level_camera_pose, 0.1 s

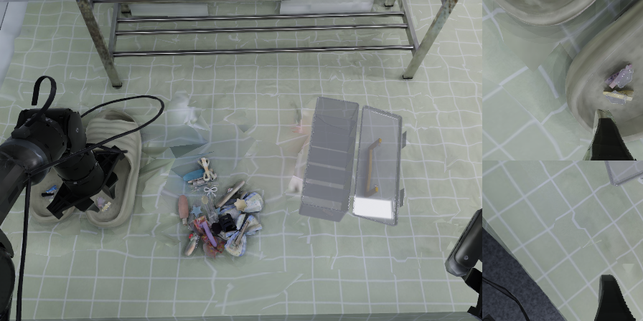R 319 600 146, -12 91 39, 56 -26 79, 31. L -247 698 278, 0 100 -3, 62 2 78, 29. Camera 761, 0 89 45, 100 0 0
R580650287488591539556474579031 L438674319500600497562502578029

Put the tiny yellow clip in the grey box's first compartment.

R580650287488591539556474579030 L438676320500600497564502577030
